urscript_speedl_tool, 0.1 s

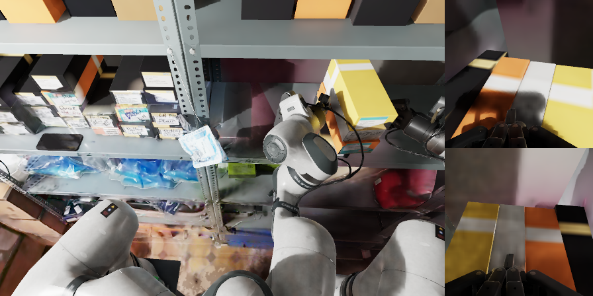R 467 654 602, -68 6 73, 10 99 1, 0. L 317 659 598, 60 37 71, 16 -93 34, 0. Camera 806, -2 83 56, 100 3 0

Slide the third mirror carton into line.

speedl(in_tool([-0.026, 0.127, 0.017, 0.00, 0.00, 0.00]), a=5) # right
rq_move(255) # right
speedl(in_tool([0.002, -0.116, 0.050, 0.12, 0.14, -0.31]), a=5) # left
rq_move(254) # left
